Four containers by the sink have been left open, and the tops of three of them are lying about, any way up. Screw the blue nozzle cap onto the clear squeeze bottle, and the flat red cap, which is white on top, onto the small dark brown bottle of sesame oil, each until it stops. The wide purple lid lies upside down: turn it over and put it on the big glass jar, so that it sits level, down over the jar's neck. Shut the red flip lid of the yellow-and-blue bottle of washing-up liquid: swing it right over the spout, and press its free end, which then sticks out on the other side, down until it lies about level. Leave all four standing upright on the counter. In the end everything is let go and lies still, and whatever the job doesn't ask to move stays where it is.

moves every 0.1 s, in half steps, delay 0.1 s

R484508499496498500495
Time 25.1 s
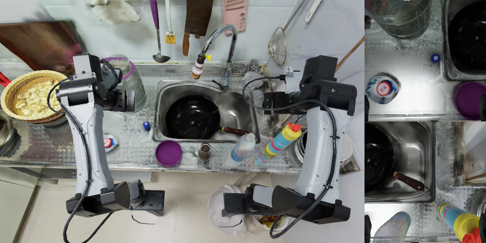C561 R581636344504586551600497498098 L444635347501585552600501497098

R470516495494498500495
R435536489486496503486
R415550482480498503488
R391560475476498501480
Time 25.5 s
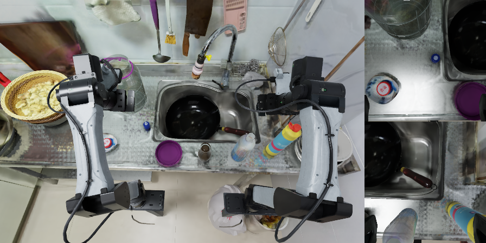C561 R570641344498590544600499506082 L444635347501585552600501497098

R381566471474502499485
R377572471474506497478
R379578475472510497485
R379582477472510495479
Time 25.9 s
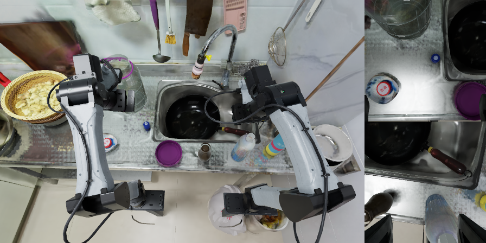C561 R543655338495596526599501515049 L444635347501585552600501497098

R375582477476510495485
R373580478480510497484
R371580476480512497491
R377580473480512495494
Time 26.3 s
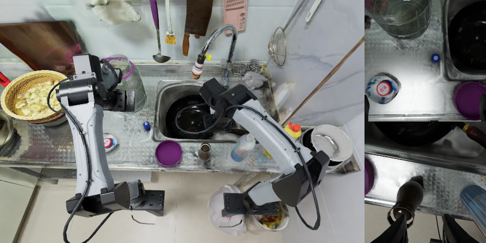C561 R524667333498599514598500517030 L444635347501585552600501497098

R377578473480510497500
R387568479486510501500
R395556483490508506500
R419552488492508506500
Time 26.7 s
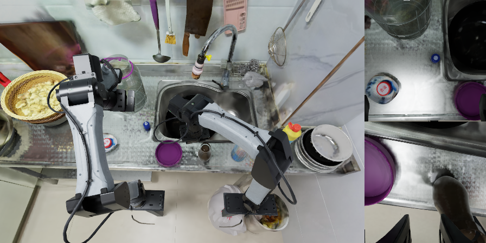C561 R506682328502600503599497517028 L444635347501585552600501497098

R436550493494506506500
R458548500498506504500
R472546501
R488540499
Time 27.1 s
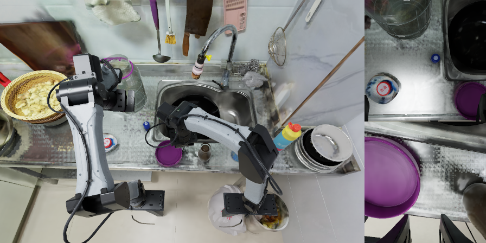C561 R498689329499600502599500515028 L444635347501585552600501497098

R494536496
R496524496
R496516496
R496510496
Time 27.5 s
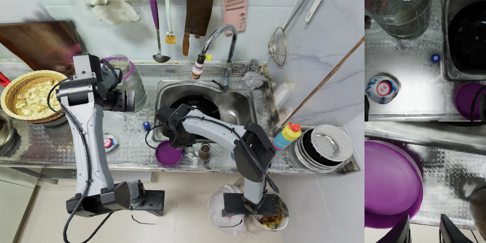C561 R498693329500600502599500514028 L444635347501585552600501497098

R496510496
R496510496
R496510496
R496510496
R496510496
R496508496
R498506496
hold
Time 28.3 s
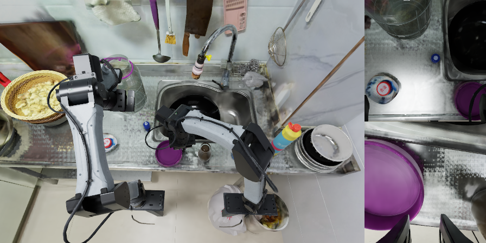C561 R497694328500600501599499514028 L444635347501585552600501497098

hold
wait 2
R498508500
R498516500
R500532500
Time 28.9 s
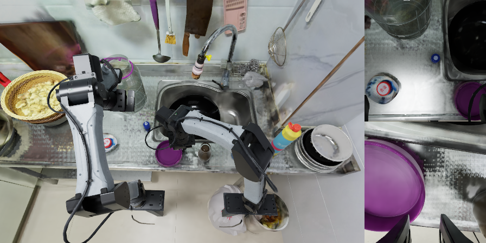C561 R497695329500600501599500514028 L444635347501585552600501497098

R500546500
R502552502
R506552502
R506542502
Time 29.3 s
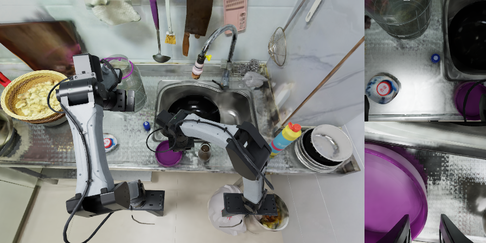C561 R496703329500600501599500514028 L444635347501585552600501497098

R506534502
R504522504
R504514504
R504506504
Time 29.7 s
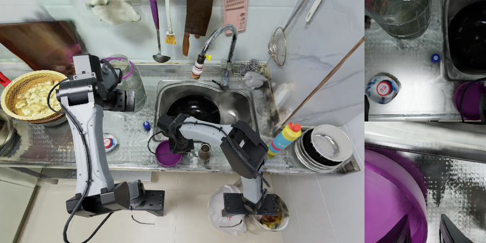C561 R497708329500600501599500514028 L444635347501585552600501497098

R504504504
R504502504
R504502504
R504500504
R502500504
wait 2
R502500504
R502500504
R502500502498500500472 L498506496504504494495
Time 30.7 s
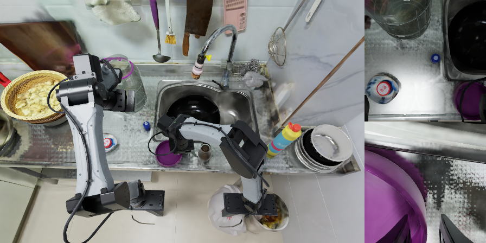C561 R497708329500600501599500514028 L444635347501585552600501497098

R500500502500500500472 L498512492509508486495
R500500502500500500492 L501522484523520469485
L511526477534532454487
R502498504 L523534471549544442479
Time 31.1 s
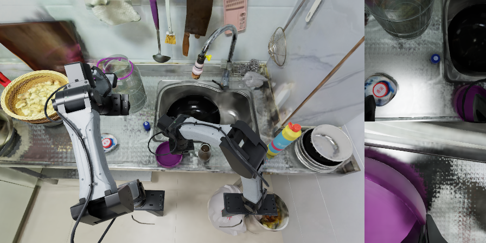C561 R497708329500600500599500514002 L439641344510582557599490498081

L535534472563554433484
R502492502 L543530476577552431481
R502484502 L545520484591546430488
R502466504 L546510490595532438491
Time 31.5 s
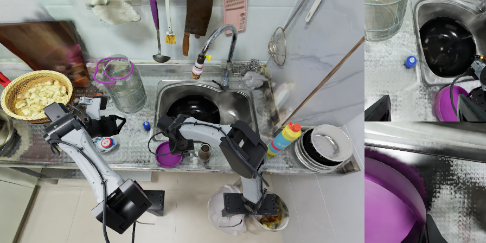C561 R497708329500600500599500514002 L441654337546556569587456478055

R498446508502500504498 L534504498596516446500
R487428527513502517498 L530504505578506461500
R474412545523502531498 L523508511561498475500
R467404570538504548498 L525512513537500486500
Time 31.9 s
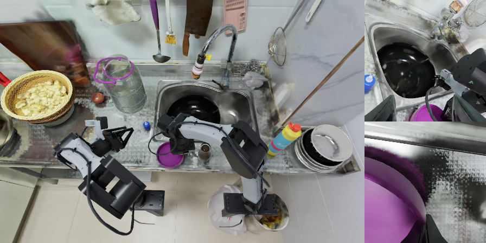C561 R497704329499600501599501513002 L448662335562518576570443457051

R466406590547506560498 L529520511515504487500
R476420591549508564498 L538526508497510480500
R484432589549508564498 L544530504483512473500
R487442573543504556498 L542530502477510469500
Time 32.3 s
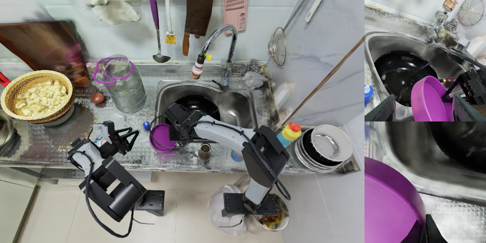C561 R488693346462587532593535513002 L452669337566514574568447449051

R491446560536502548498 L540530500475510471500
R496456540526500535498 L532522497475508475500
R499460526519500523498 L526516497479506479500
R503462514513500513498 L514508499489504486500
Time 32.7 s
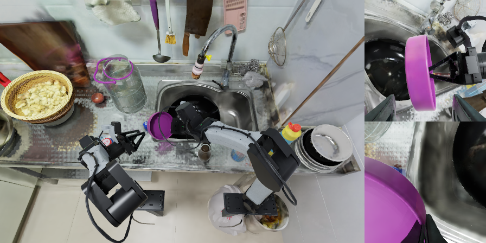C561 R486690354446571545583552519002 L457674337571516569561436453051

R502460510508500510498 L510502498493502488500
R504462510508500508498 L508498498498502492500
R504460510508500508498 L508496498498502492500
R504460510508500508498 L508496498500502492500
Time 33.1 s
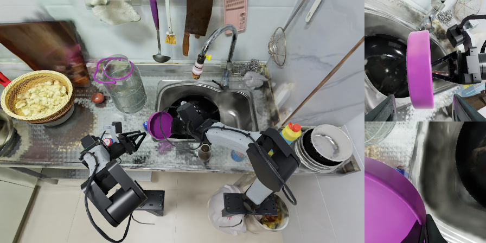C561 R486690354445570545583552519002 L457674337571516569560434454051

R504462510508500508498 L508496500500502494500
R504462510508500508498 L508496500500502494500
R504462510508502506498 L508496498500502494500
R505460512508502506498 L508494498
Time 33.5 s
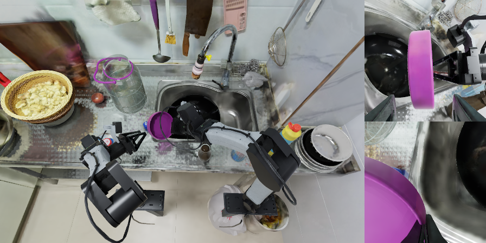C561 R486690354445570545583553519002 L457675337571517569559433455051

R505460512508502506498 L508494498
R505460512508502506498 L508494498
R505460512508502506498 L508494498
R505460512508502506498 L508494498
R505460512508502506498 L508494498
R504464510508502506498 L508494498
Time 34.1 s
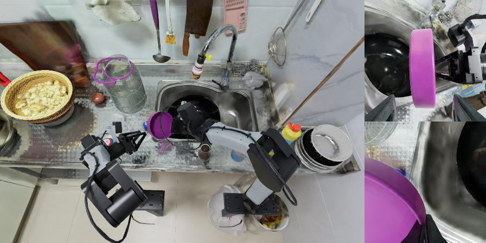C561 R486688354444569546582554519002 L457675337571517569559433455051

R502476508506500504498 L508494498
R500488504 L508494498
R500494504 L508494498
R500496504 L506494498
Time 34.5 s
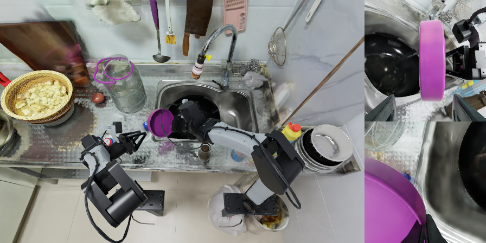C561 R487686355443568547582554520002 L458675337571517568559433455051

R500494504 L504494500
R500494504 L504494500
R498494504 L504494500
R498494504 L502494500
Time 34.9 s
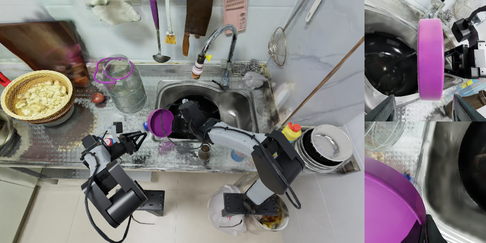C561 R487686355444568547582554520002 L458675337571517568558432456051

R498494502 L500494500
R498494502 L500494500
R498494502 L504496502
R498494502 L508496504
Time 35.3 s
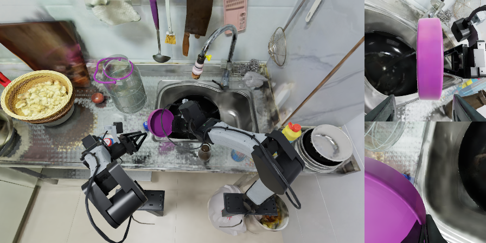C561 R487686355444568547582554520002 L458675337571517568559433455051

R498494502 L518498505
R498496502 L526500507496500490500
R498496502 L532502509483498483500
R498496502 L532510511473496475500
